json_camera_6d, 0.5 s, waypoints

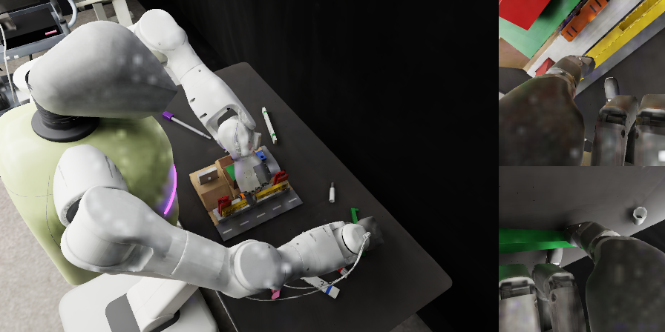R 337 186 1133, 0 13 99, -100 -1 0, 9, tips -38 -84 195, -35 -99 194, -20 -74 103, 1 -77 96, 20 -84 87. L 7 83 1085, 19 43 88, 48 74 -47, 22, tips -44 77 198, -41 106 197, -20 74 102, 0 76 96, 18 82 86. Camera 1023, 0 -60 -80
{"right": {"position": [0.337, 0.186, 1.133], "rotation": [-0.010, 0.992, -0.128, -1.000, -0.010, 0.000], "gripper": 0.009, "thumb": [-0.038, -0.084, 0.195], "index": [-0.035, -0.099, 0.194], "middle": [-0.020, -0.074, 0.103], "ring": [0.001, -0.077, 0.096], "little": [0.020, -0.084, 0.087]}, "left": {"position": [0.007, 0.083, 1.085], "rotation": [0.857, -0.511, 0.067, 0.479, 0.741, -0.470], "gripper": 0.022, "thumb": [-0.044, 0.077, 0.198], "index": [-0.041, 0.106, 0.197], "middle": [-0.020, 0.074, 0.102], "ring": [0.000, 0.076, 0.096], "little": [0.018, 0.082, 0.086]}}

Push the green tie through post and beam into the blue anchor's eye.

{"right": {"position": [0.337, 0.181, 1.127], "rotation": [-0.011, 0.992, -0.129, -1.000, -0.011, -0.001], "gripper": 0.000, "thumb": [-0.038, -0.084, 0.195], "index": [-0.035, -0.099, 0.194], "middle": [-0.020, -0.074, 0.103], "ring": [0.001, -0.077, 0.096], "little": [0.020, -0.084, 0.087]}, "left": {"position": [0.007, 0.083, 1.085], "rotation": [0.857, -0.512, 0.067, 0.479, 0.741, -0.470], "gripper": 0.025, "thumb": [-0.044, 0.077, 0.198], "index": [-0.041, 0.106, 0.197], "middle": [-0.020, 0.074, 0.102], "ring": [0.000, 0.076, 0.096], "little": [0.018, 0.082, 0.086]}}
